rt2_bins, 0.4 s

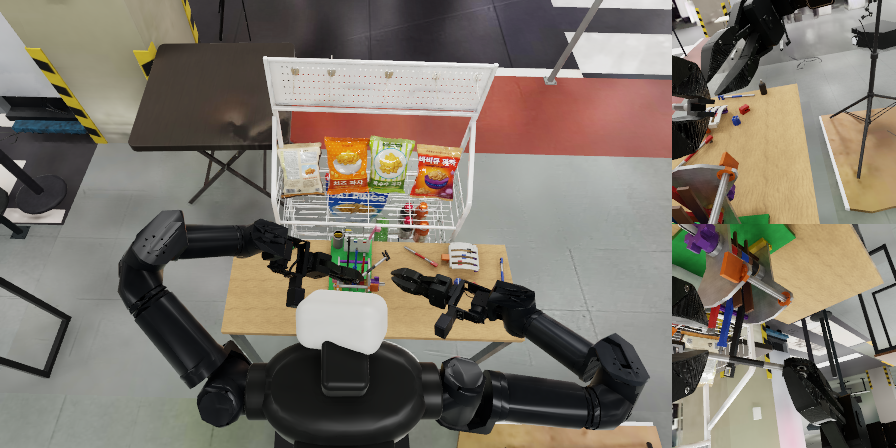R 350 -163 252, 47 83 -32, 31 18 93, 22. L 331 -54 277, -4 -83 -56, 19 54 -82, 15. Camera -112 20 1347, 50 -1 -86, 0 -100 1

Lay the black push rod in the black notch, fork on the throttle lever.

0 124 118 125 73 138 122 189 127 108 115 158 77 127 255
